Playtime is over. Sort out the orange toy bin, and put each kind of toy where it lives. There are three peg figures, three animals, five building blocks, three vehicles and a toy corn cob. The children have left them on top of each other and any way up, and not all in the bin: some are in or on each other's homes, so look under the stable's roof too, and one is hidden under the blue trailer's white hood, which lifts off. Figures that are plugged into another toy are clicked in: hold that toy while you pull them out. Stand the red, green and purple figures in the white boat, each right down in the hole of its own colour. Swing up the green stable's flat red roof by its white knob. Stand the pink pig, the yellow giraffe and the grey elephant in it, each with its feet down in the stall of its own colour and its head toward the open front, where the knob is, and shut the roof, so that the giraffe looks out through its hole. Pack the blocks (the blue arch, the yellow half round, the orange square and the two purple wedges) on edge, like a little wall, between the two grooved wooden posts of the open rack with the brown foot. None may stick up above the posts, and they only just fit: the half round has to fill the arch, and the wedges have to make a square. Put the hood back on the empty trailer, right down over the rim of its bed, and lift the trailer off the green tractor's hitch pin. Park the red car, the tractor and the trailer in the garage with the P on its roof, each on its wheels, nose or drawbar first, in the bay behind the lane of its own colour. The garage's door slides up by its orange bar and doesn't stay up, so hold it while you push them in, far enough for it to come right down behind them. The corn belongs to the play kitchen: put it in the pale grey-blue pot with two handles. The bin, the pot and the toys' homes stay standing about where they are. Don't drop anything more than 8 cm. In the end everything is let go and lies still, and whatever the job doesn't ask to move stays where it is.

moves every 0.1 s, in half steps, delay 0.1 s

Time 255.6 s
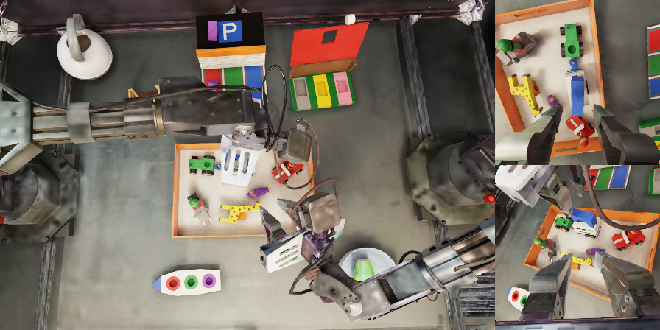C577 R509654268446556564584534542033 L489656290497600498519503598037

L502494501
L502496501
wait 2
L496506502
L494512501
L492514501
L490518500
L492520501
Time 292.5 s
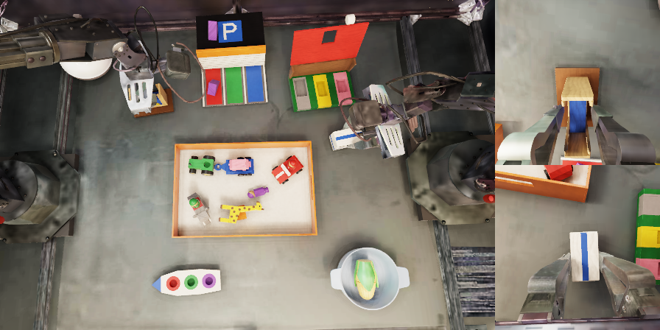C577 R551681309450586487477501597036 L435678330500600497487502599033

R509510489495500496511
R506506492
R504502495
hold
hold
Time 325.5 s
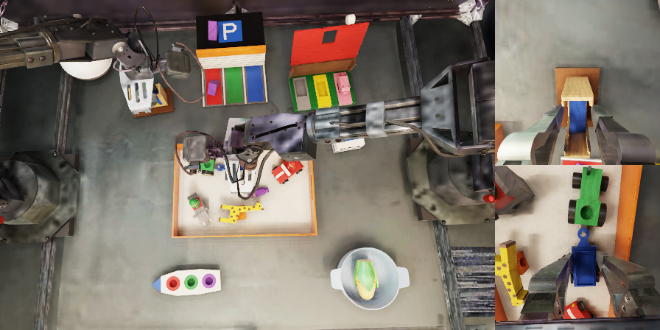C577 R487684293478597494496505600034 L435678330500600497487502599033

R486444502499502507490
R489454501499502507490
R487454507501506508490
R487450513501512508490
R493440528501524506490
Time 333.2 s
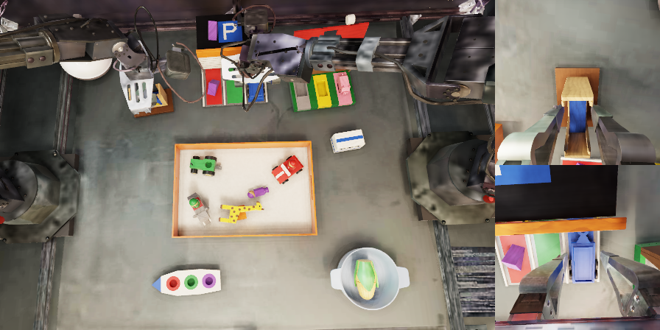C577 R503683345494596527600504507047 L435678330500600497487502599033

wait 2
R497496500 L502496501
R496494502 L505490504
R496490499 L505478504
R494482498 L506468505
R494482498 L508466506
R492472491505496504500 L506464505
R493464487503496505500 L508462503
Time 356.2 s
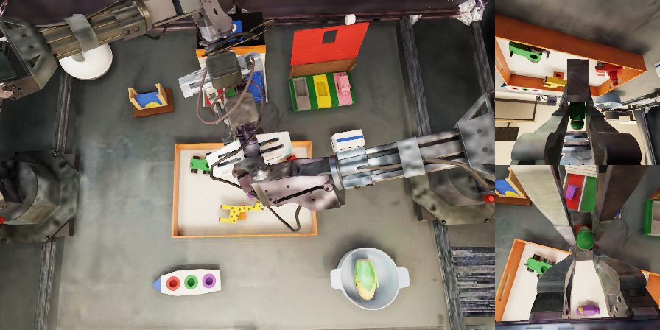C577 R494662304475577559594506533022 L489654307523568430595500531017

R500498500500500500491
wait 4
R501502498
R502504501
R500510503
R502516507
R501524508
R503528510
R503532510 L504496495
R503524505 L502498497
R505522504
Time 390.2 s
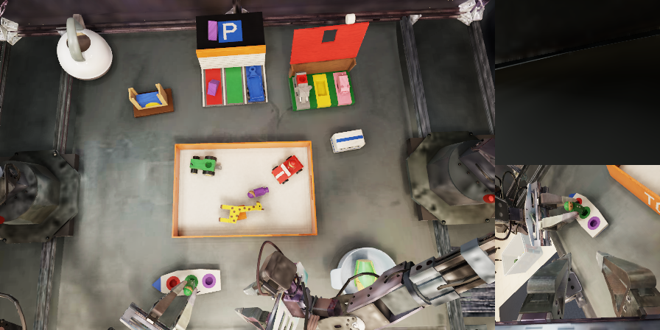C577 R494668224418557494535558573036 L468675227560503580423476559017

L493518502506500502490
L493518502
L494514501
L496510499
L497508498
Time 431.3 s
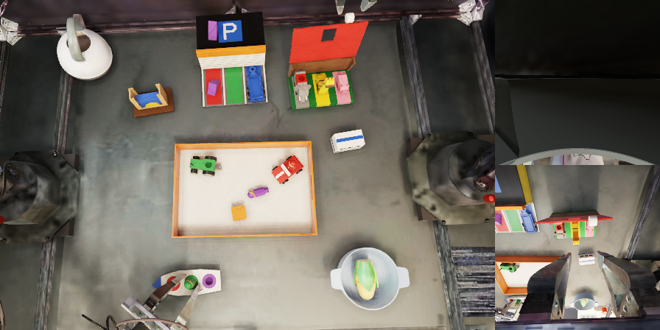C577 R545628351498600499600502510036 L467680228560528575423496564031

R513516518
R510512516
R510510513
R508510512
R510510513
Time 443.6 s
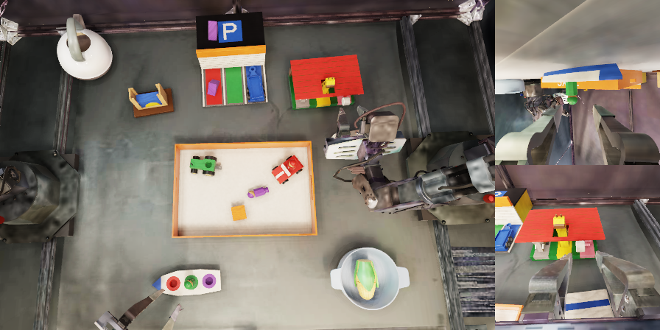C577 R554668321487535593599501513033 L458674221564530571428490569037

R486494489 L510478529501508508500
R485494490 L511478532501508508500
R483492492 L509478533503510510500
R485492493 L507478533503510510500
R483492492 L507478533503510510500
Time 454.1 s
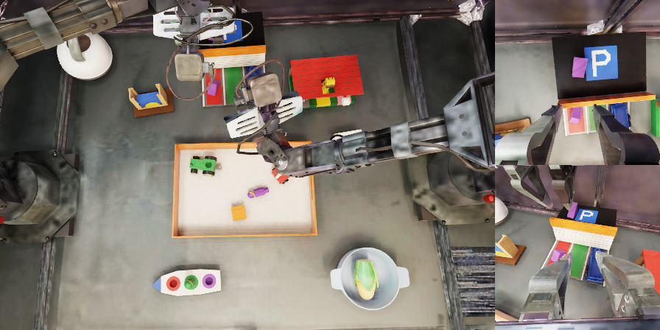C577 R497658332462536585592502540033 L473656357504597522600497495037

R482488501 L510496526503504502500
R483490502 L508496525
R484490500500496503500 L508492525504504498500
R484490500 L508492525504504498500
R484490500 L507492523503504500500
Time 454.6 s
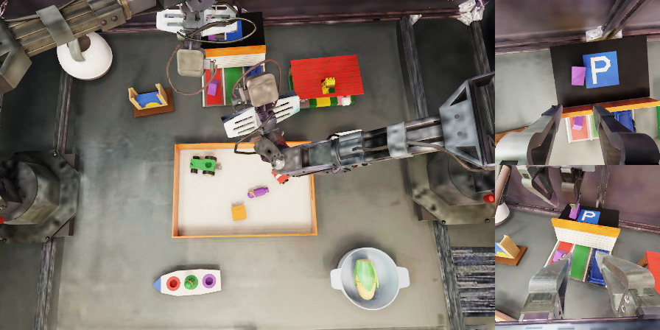C577 R496658333462536585591502541033 L473657360501597523600502491037

R484490498 L508492519
R483490499 L508492519
R484490500 L507492521504502498500
R483488499 L505492522
R483488499 L507492523504502498500
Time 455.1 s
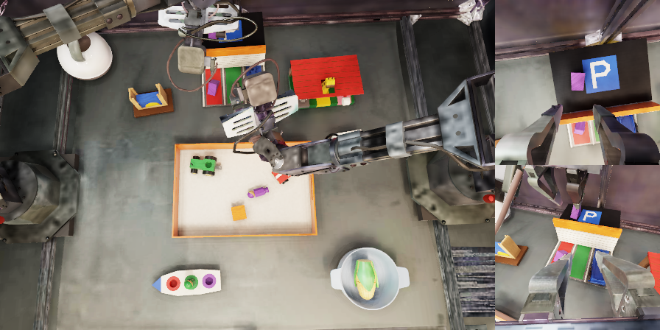C577 R495658333461536585591501541033 L474658362499597524599504489037

R483490499 L507490523
R484492500 L505492522503502500500
R484492500 L508492522
R486490499 L507492521
R486490499 L508490516
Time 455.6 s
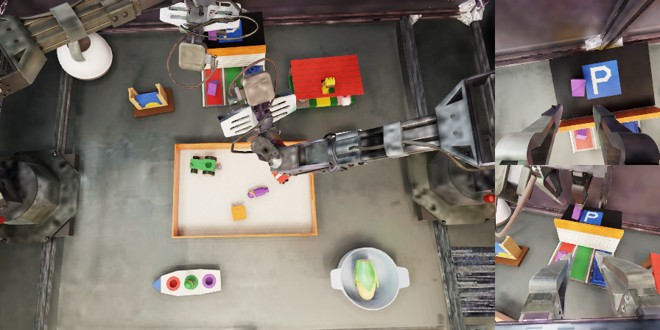C577 R494658333461536585591501541033 L474659364497597525599506487037

R487490500 L506488512
R488490498 L506488512
R488490498 L506490512
R488492498 L506488512
R491492498 L504492511
R494494498 L503494505
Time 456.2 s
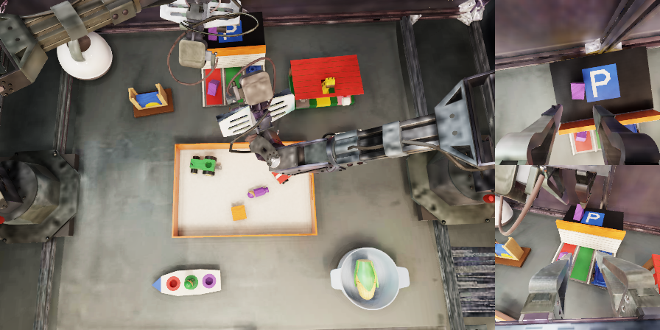C577 R493657333461536585591502541033 L474658366498597526599506487037

R497496500 L504498501
hold
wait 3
L499508502
L498514503
L496514502
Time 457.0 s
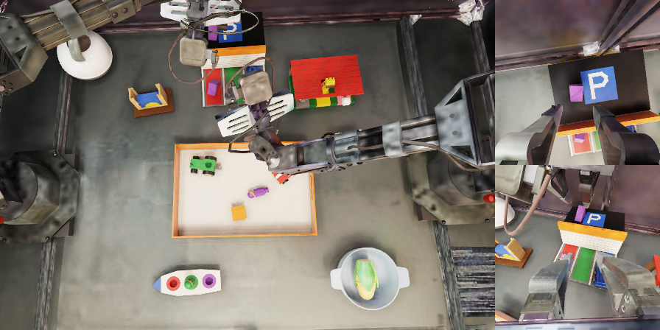C577 R493657333460535585591502542033 L475658367499597526599504487037

L493520502
L490524503
L490526503
L490526503
L493524499
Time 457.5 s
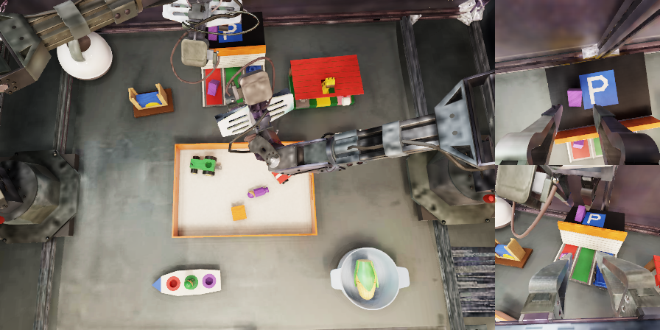C577 R493657333460535585591502542033 L475660368500596527599503487037

L492524501
L491522498
L491520498
L491518498
L491520498
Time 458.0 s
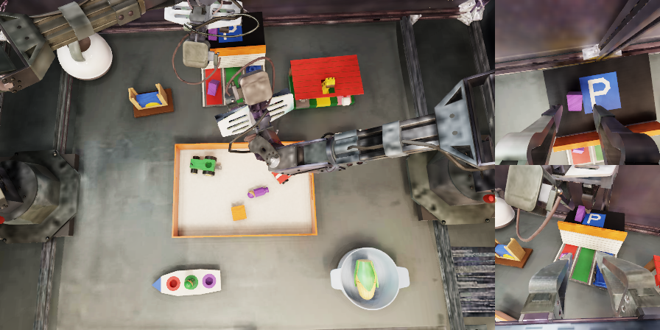C577 R493657333460535585591502542033 L475663369500596527599503487037

L490520500
L490520500
L491520498
L491520498
L493520499
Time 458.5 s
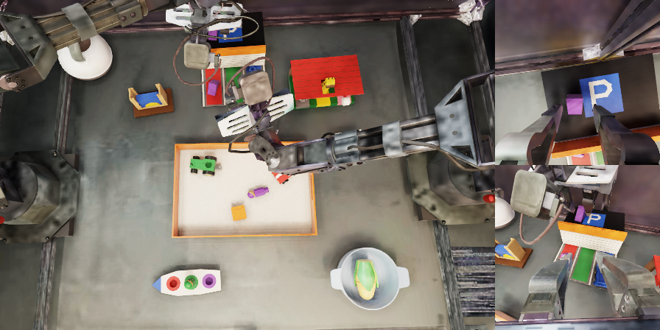C577 R493657333460535585591502542033 L475665369500596527599503487037

L493516502
L494516501
L497510500
L496504502
hold
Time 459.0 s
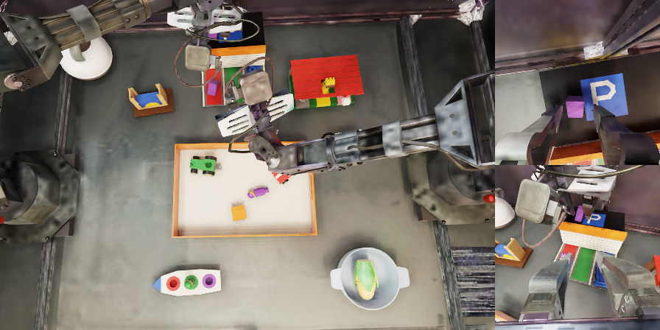C577 R493657333460535585591502542033 L475668369499597526599504487037

L496502502
L496500502
hold
L497500500502500501473
L497500500502500501473
L498498499500500500484
L500500497500500500492
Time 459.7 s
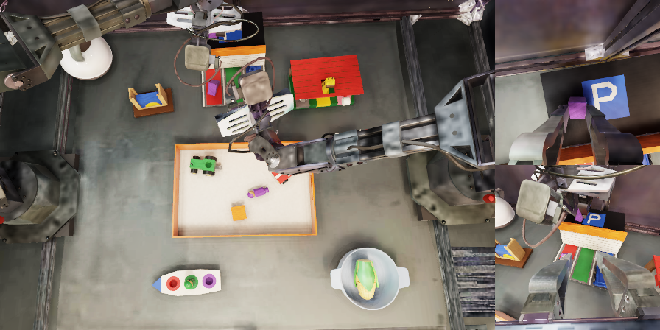C577 R493657333460535585591502542033 L475668370499596526599505487019

L500500497500500500492
L500500497500500500492
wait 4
R500498497499496502500 L503494500
R500498497 L506490502
R497496490496494505500 L503478500500496500490
R494492485495492506500 L500468497500490500490
R491490485495492506500 L501466496501490498490
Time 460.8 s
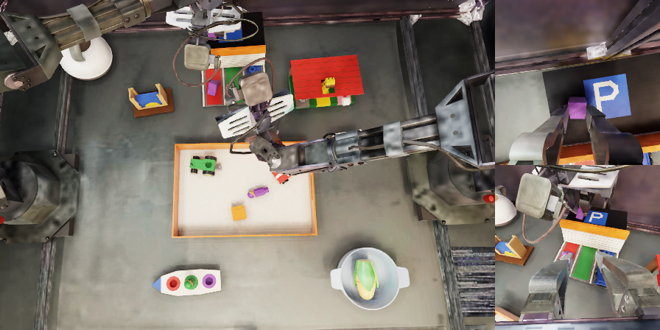C577 R492658332458536583590503544033 L474667369497597525599506489019

R491492483497492508500 L498462493502486497490
R491492483497492508500 L494456488504482495490
R489492478495492506500 L491456483504478495490
R489490478495492506500 L492466481502482497490
R489490476495492506500 L490474477501482498490
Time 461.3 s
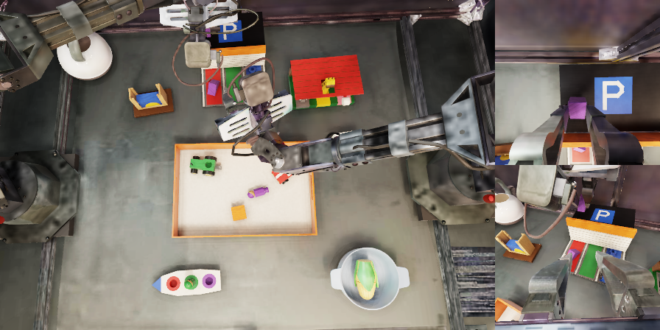C577 R490658330453537580587508548033 L470662368494597525600505503019

R490492474495490506500 L486478476501480498490
R490492474497490508500 L483478473501478498490
R492492478498492506500 L487480477501482498490
R492492478496492505500 L486482479501482498490
R490492477495492506500 L486484476504478498490
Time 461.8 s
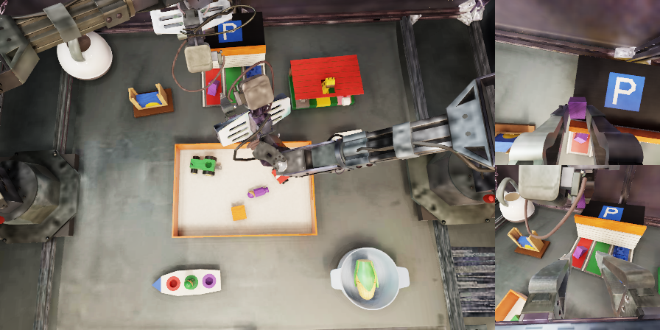C577 R488658327448537577585511552033 L466660363490597524598505519019

R489492476495490506500 L481484472503476500490
R490492477496492505500 L489484476501482498490
R490492477496492505500 L487486477501482498490
R490492477495492506500 L483488476501480498490
R490492477495490506500 L483488473501478498490
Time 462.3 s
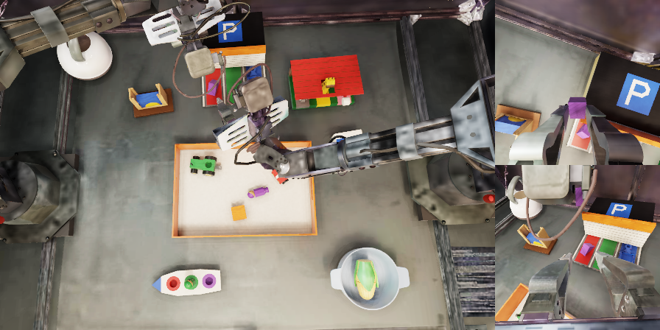C577 R486657325444538573582515555033 L461659359486596522593505536019

R492492478497490508500 L486488476501480498490
R490492477497492508500 L486490476501480498490
R490492474496492505500 L483492473501478498490
R490492474496490505500 L481492472501478498490
R490492477496492505500 L486492476501482498490
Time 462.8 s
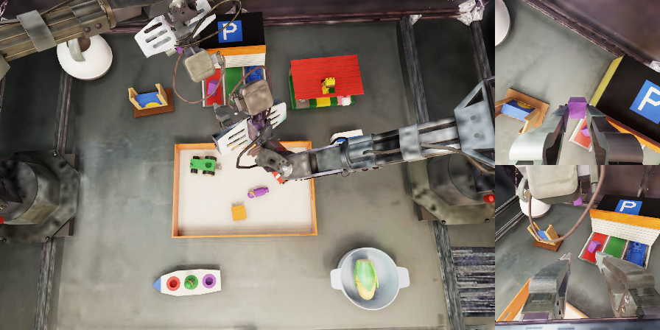C577 R484657322439538569578519559033 L456658354483596520585504553019

R492492478495492506500 L485492478501482498490
R492492475495492506500 L483494476501478498490
R492492475495490506500 L481494472500476500490
R492492478496492505500 L486494476501480498490
R492492478496492505500 L486498476500482500490
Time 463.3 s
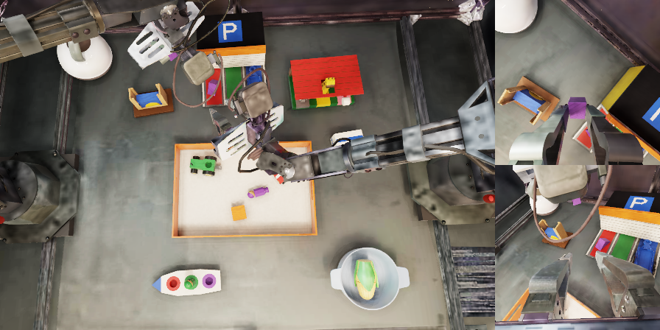C577 R482657319434538565575524562033 L450658349480596517574504567019

R490492477496490505500 L484498475501480498490
R490492474495490506500 L481498472501478498490
R492492475496492505500 L486498476500480500490
R492494475496492505500 L486500476498480499490
R492492475496490505500 L484502475498478499490
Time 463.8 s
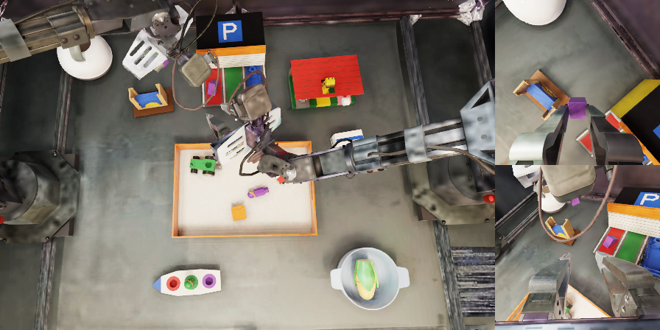C577 R480657316430538561571527565033 L446658344477596514562503578019

R492492475495490506500 L481500472501478498490
R492492478496492505500 L483502476501480498490
R492494478496492505500 L485504478501480498490
R492492475496492505500 L486506476498480499490
R492492475496492505500 L486504479498480499490
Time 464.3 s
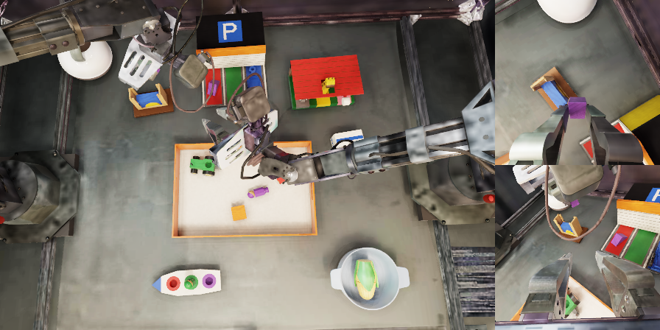C577 R478657313426537556567531567033 L441659339476596510548503588019

R492492478496492505500 L487504482501482498490
R495492481496494505500 L491502485500486500490
R497494482496494505500 L493504487500488500490
R497492482499494504500 L492506488500488500490
R497492482499494504500 L490508487500488500490
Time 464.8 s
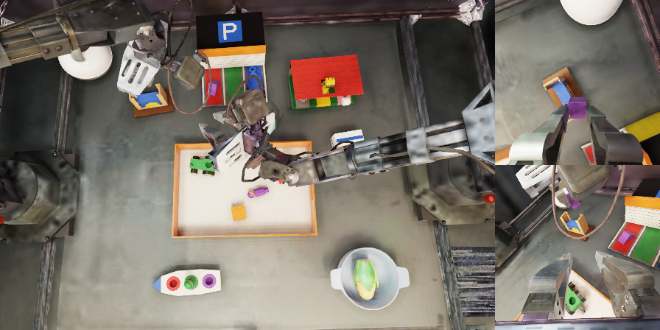C577 R477657311423537553564534569033 L438660336475596507537503593019

R495492483498494503500 L492508488500488497490
R497492482498494503500 L493508489500488497490
R497492482498494503500 L495506491501490498490
R497492485 L493506492500490500490
R498494486 L495504493500492500490
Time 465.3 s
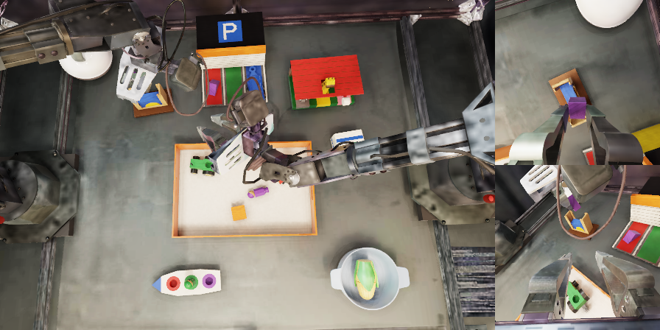C577 R476657309421536550561536571033 L436662333475597505529502596019

R498494486 L495504496500494500490
R497494485498496503500 L497504498500494500490
R496492486 L495506496500492500490
R496494486 L497506495500492500490
R496494486498496503500 L495508496498492499490
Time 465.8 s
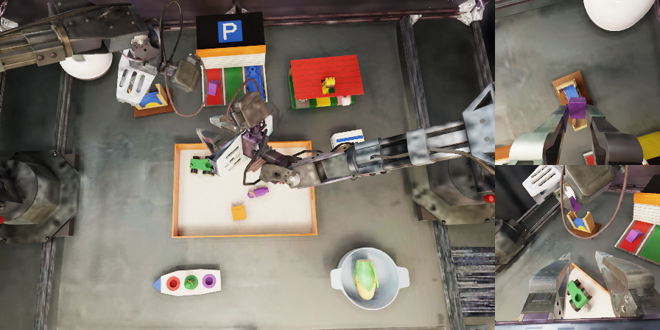C577 R475656308421536549560537571033 L435663332474597504525503597019

R495492483 L494508495498492499490
R495494483 L494506495501492498490
R497494485 L494506498501492498490
R497494485498496503500 L495506496500494500490
R497494485 L499504502
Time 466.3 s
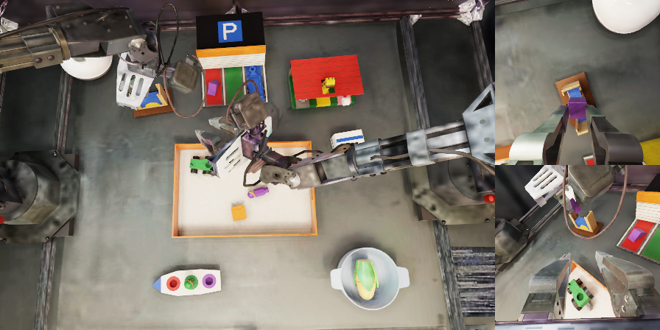C577 R475656307420535548559537571033 L433664330475597503520502598019

R497492488 L502504501
R499492489 L502504501
R499494489 L502504501
R499494489 L500504503
R499494489 L500504503
R499494492
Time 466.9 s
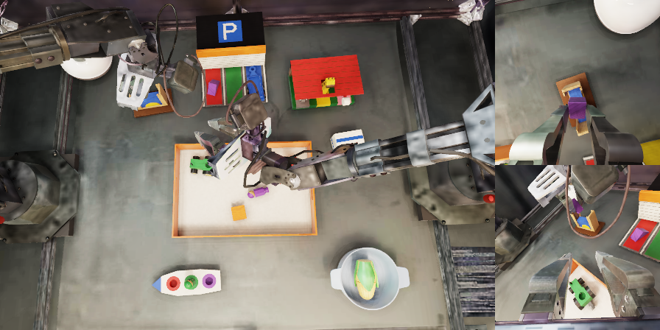C577 R474656307419535547558538572033 L433664330475597503520502598019

R498494496
hold
hold
hold
hold
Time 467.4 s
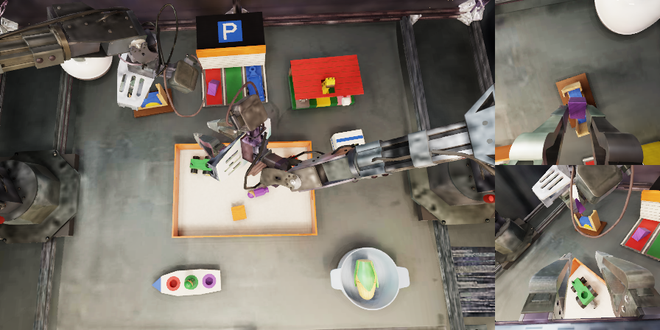C577 R474656306419535546558539572033 L433665330474597502519503598019

hold
hold
L502498501
L500498503
L500496503500498500490
L498496503
L497498500
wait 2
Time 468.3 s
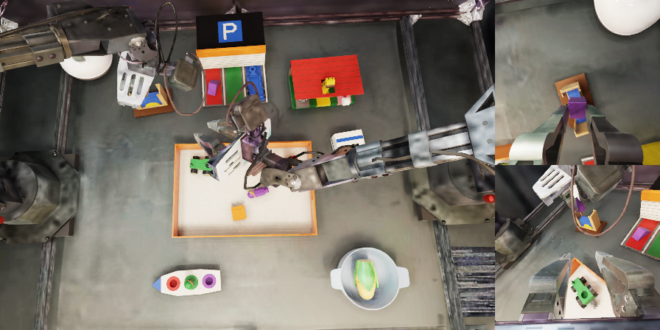C577 R474656306419535546558539572033 L433664331475597502518502598019

hold
L498502499
L498506499
L498514499500500503490
L498522499
L497518498
L495518496498502503490
L493522492496502505490
L493520492
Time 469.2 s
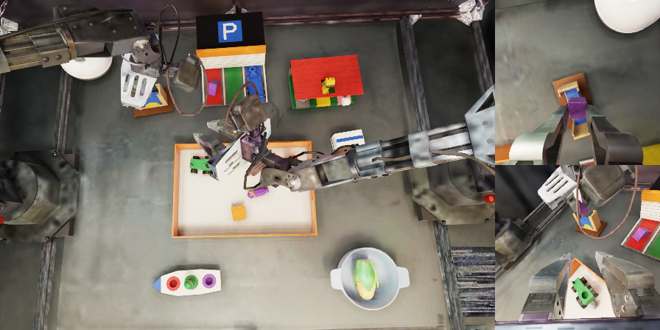C577 R474655306419535546558539572033 L434667331474597502517502598019

L492514494
L492512494
L491510493
L489510494
L491508493
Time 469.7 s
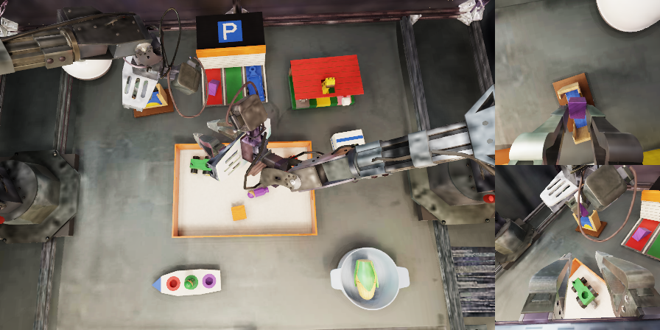C577 R474655306419535546558539572033 L433669331474596502518503598019

L489506491
L492506491498498503490
L495504491499494502490
L493504492499490502490
L495504493499486502490
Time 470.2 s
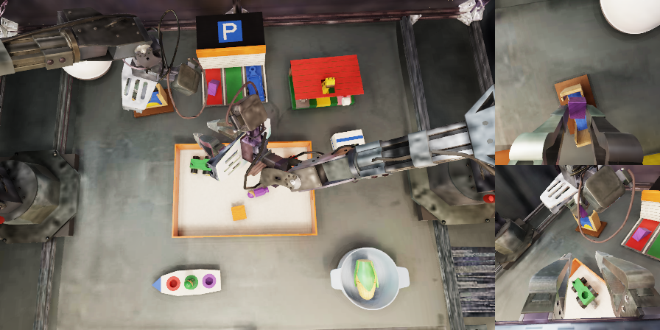C577 R474655306419535546558539572033 L433669330473596501515503599019

L494504495499482502490
L494504498499480502490
L496504499499482502490
L499502502499482502490
L499500502500480500490
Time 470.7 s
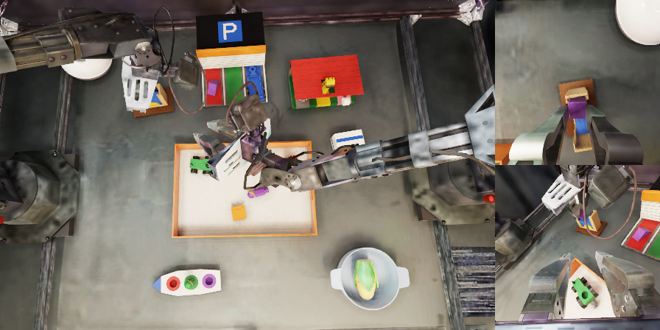C577 R474655306419535546558539572033 L432670329472596497501504600019

L498500503500480500490
L498502503500482500490
L499502502500486500490
L500506500500492500490
L499508502
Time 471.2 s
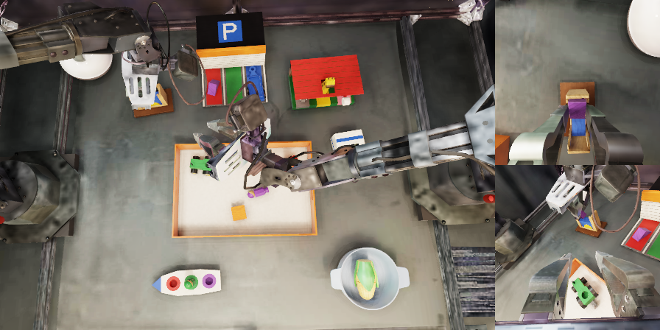C577 R474655306419535546558539572033 L431670329473596493488504599019

L499508502
L497510500
L498512499
L497514498
L495512496
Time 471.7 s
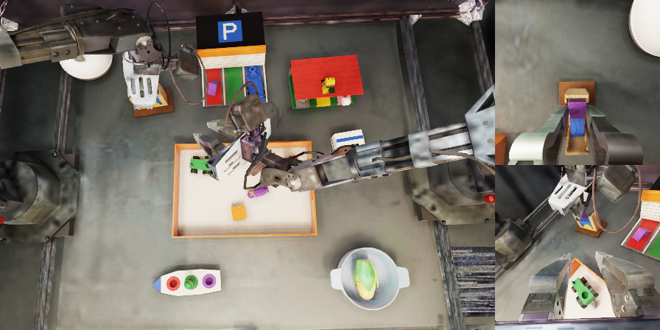C577 R474655306419535546558539572033 L432672329474596493487503599019

L495512496
L494514495
L494512495
L492512497
L494510498
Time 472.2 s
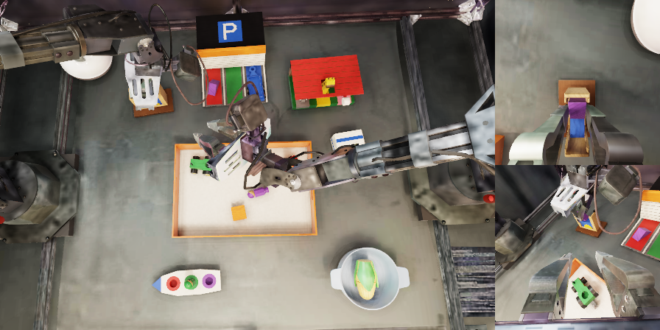C577 R474655306419535546558539572033 L432673329474596493487503599019

L492508497
L494506498
L492506497
L492506497
L492506497
L494504498
L497504498
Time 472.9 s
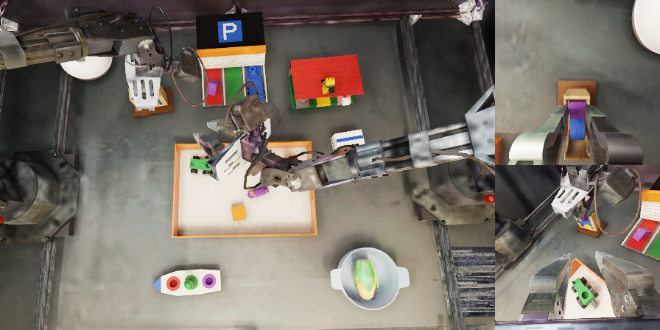C577 R474655306419535546558539572033 L432674329474596493487504599019

L497504498
L497504498
L496502499
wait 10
L498502499500500500515
L498502499500498500515
L498500499500498500510
hold
hold
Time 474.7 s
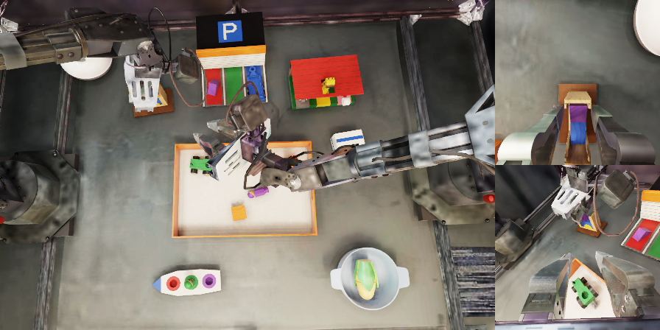C577 R474655306419535546558539572033 L431674329473596493486504599032

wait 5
R500494490497502495515
R499488482495504491515
R503494464486508486509
R510508452479512481500
R518520442474516474500
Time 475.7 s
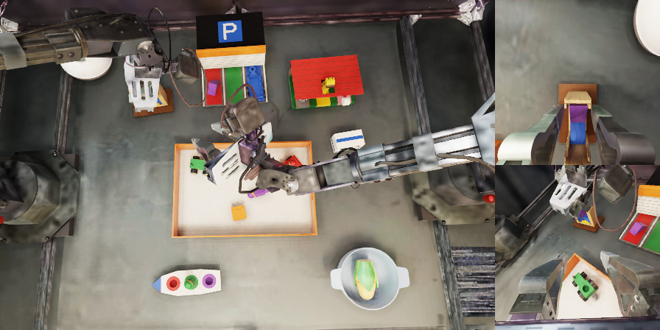C577 R476655303424543548563537568048 L431674329473596493486504599032

R520522439473518473500
R521526438471520472500
R520530437470520471500
R523536436471520469500
R523544436471520466500
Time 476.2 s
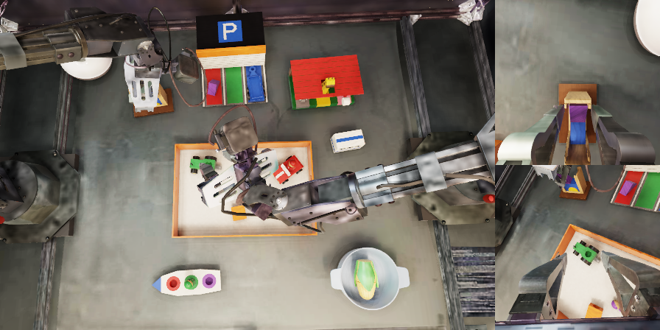C577 R481659289442567547579533551048 L431674329473596493486504599032

R524544435473520466500
R524544435473518466500
R527544434473518466500
R527542437474518469500
R518530455482512478500
